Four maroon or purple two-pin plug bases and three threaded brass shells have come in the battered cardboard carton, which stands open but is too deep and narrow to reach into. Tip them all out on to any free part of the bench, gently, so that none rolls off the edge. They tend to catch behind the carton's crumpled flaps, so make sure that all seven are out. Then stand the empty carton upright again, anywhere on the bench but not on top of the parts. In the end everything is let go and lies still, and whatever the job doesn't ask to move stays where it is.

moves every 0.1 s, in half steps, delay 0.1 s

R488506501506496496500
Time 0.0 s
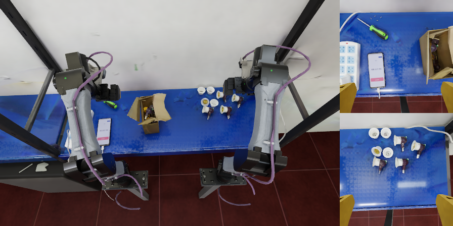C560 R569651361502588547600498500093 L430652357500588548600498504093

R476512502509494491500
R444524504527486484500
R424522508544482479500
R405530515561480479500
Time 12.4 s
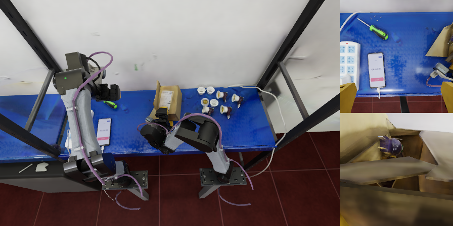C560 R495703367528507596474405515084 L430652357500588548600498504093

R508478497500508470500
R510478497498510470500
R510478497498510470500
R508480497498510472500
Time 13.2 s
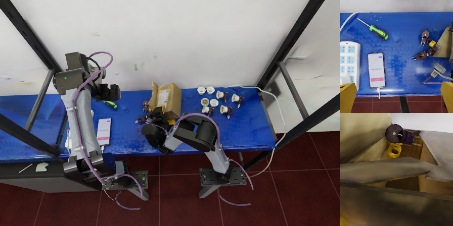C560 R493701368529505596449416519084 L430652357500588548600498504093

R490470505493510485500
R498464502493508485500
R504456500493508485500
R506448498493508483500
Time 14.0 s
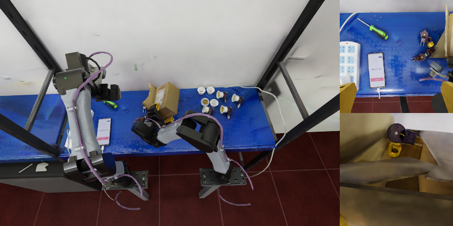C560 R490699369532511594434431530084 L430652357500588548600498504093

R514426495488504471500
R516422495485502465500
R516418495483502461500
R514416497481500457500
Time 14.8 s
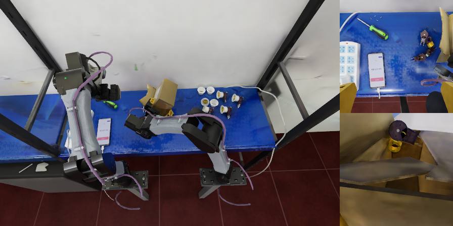C560 R488689370534520592419457540084 L430652357500588548600498504093

R549422462530508554500
R549438460535510566500
R541450463540510573500
R537456463542510577500
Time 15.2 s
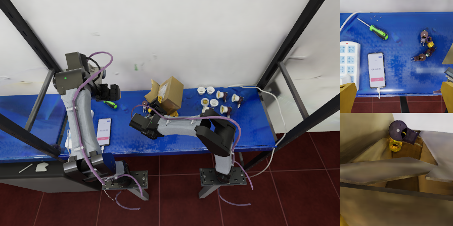C560 R496683366533521592433437539084 L430652357500588548600498504093

R535456463544510583500
R534456467547510587500
R536456467549512591500
R534458471547512585500
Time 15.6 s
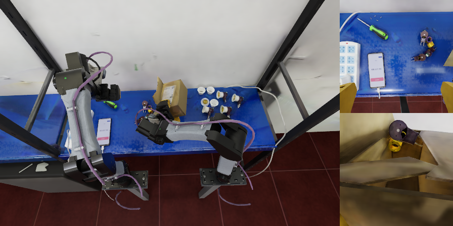C560 R501684361530520593461413531084 L430652357500588548600498504093

R532458473546512581500
R526458478539510565500
R521456482534510552500
R511452487529510536500
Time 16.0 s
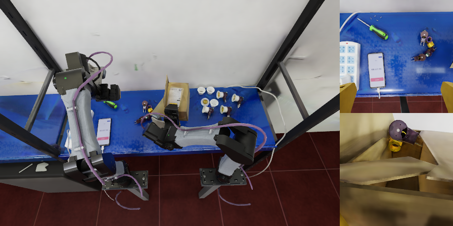C560 R505685358527518595491403521084 L430652357500588548600498504093

R509454489524508524500
R511456489521508514500
R511458491519506511500
R513460489517506509500
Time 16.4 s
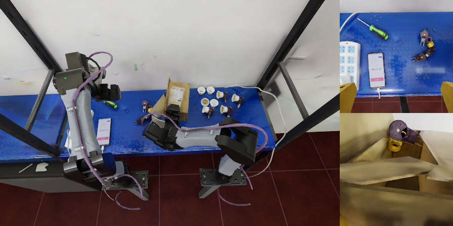C560 R505684358527517595501401517084 L430652357500588548600498504093

R513460489517506507500
R513458489516506505500
R513458489516506505500
R513458489516506505500
R513458489514506505500
R511458489514506505500
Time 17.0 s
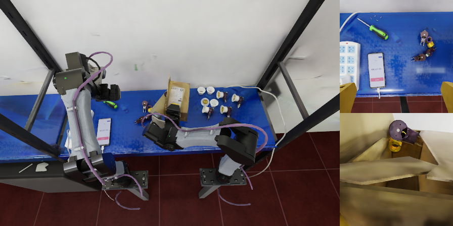C560 R505684358527516595502401516084 L430652357500588548600498504093

R511464491514506505500
R512468493512506501500
R512470493510504501500
R510470493510504501500
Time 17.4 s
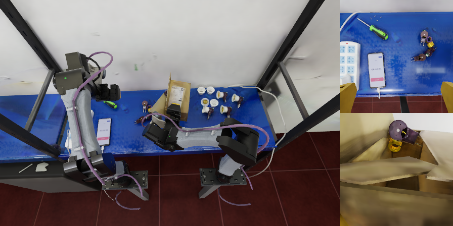C560 R505683358527515595504401514084 L430652357500588548600498504093

R510470493510504501500
R510472493510504501500
R510472493510504499500
R510472493510504499500
R510472493510504501500
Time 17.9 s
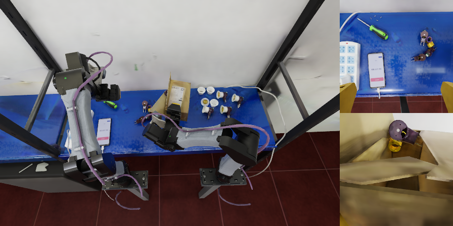C560 R505683358527515595504401514084 L430652357500588548600498504093

R510472493510504501500
R510472493510504501500
R510474493510504501500
R510474493510504501500
R510474493510504501500
R504474496510504501500
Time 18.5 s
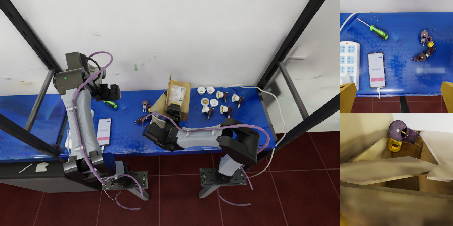C560 R505683358527515595505401514084 L430652357500588548600498504093

R496476500512504501500
R484478505514502503500
R475482510516500505500
R473486512516502505500
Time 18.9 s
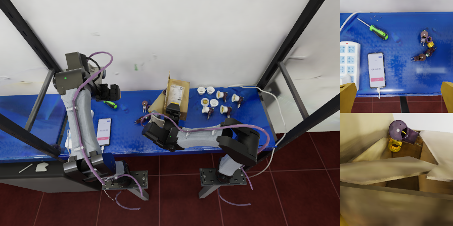C560 R503682358525513596506401512084 L430652357500588548600498504093

R473486514516502505500
R479480516517504507500
R489478515517506509500
R497472514517508513500
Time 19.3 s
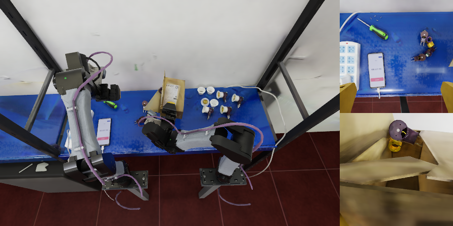C560 R499682360522509597508401507084 L430652357500588548600498504093

R507472517517510517500
R525470518520512525500
R535470517520514531500
R536468519521508537500
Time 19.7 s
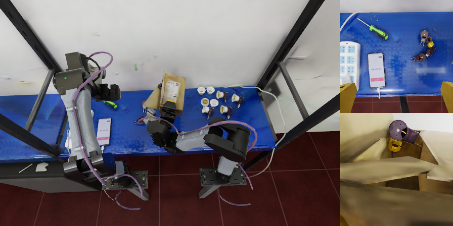C560 R499679362524503597514401499084 L430652357500588548600498504093

R530466524523502542500
R516466529523488540500
R502466532523476534500
R484462533524466528500
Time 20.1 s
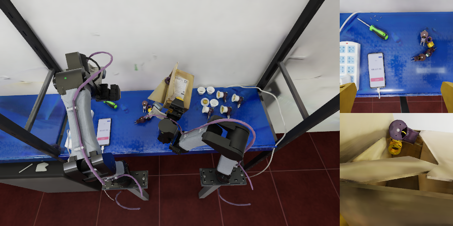C560 R505676365527498596531405489084 L430652357500588548600498504093

R474456532524460524500
R470450526526454522500
R468448523528452520500
R471462514522464520500
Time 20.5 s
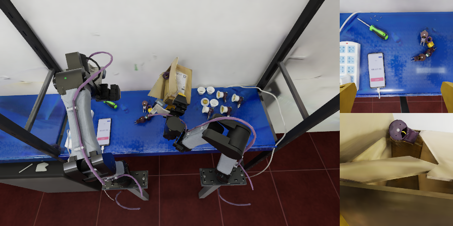C560 R505673370514492599540409487084 L430652357500588548600498504093

R477470508514474523500
R488506499501498518500
R502538494489518513500
R511566487480534504500
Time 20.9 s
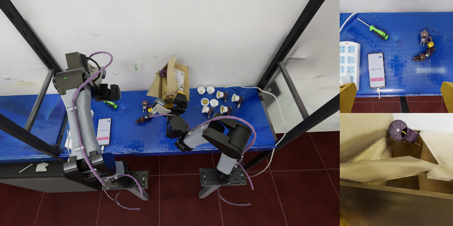C560 R503673371508489599546412487084 L430652357500588548600498504093

R515578483475542494500
R513582489474540480500
R514584495474536470500
R516586499473530458500
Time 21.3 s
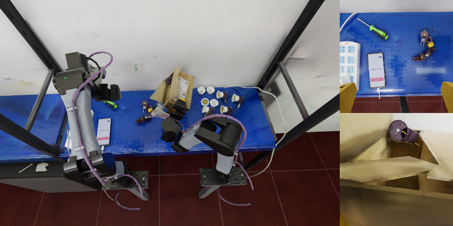C560 R506685369526500597538408490084 L430652357500588548600498504093

R514584497472524450500
R519578492472520446500
R523574490472516444500
R517552493476512448500
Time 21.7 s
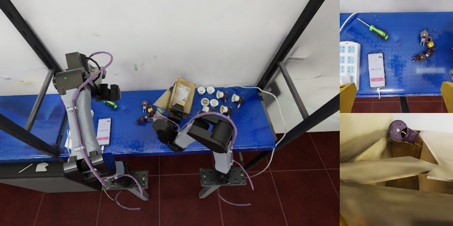C560 R509697369536506593514401501084 L430652357500588548600498504093

R512536495480510449500
R504514500485508455500
R500498502487506457500
R496488504489504457500
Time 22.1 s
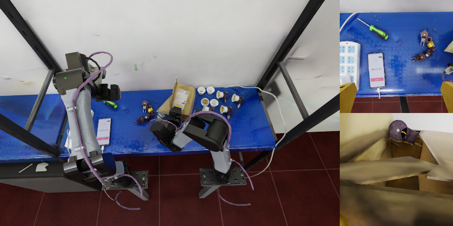C560 R510704368539508592492401512084 L430652357500588548600498504093

R494486504489504457500
R494484504491504461500
R494482502491504463500
R494480502491504463500
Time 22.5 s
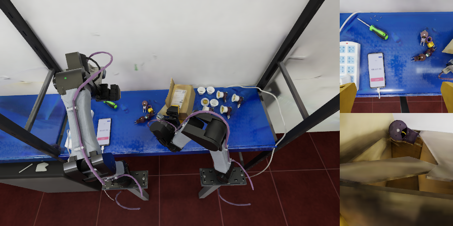C560 R510703369539506592473405518084 L430652357500588548600498504093

R496480502491504463500
R494484504491504467500
R492486505490504471500
R488488507490504475500
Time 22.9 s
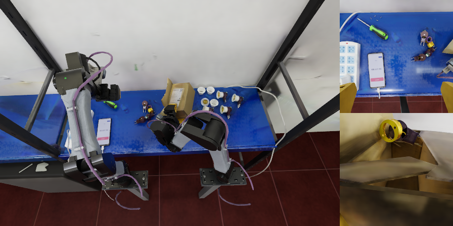C560 R509700369540504592457412522084 L430652357500588548600498504093

R485486509488504479500
R485482509488506479500
R486478507488504479500
R492472503489504481500
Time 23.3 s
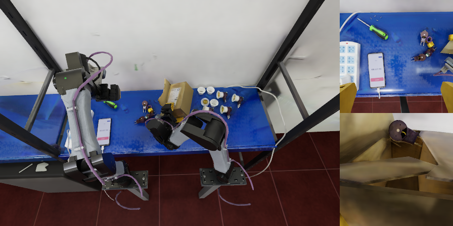C560 R506700371540505591448419528084 L430652357500588548600498504093

R496464500489504481500
R498456500487504481500
R502454500487504481500
R506452498482504475500
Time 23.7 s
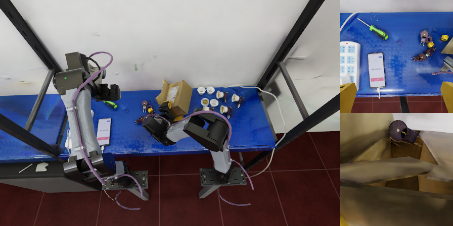C560 R504698372542508591441426533084 L430652357500588548600498504093

R510452493480502471500
R510446493477502466500
R512442493473500462500
R510436495471500456500
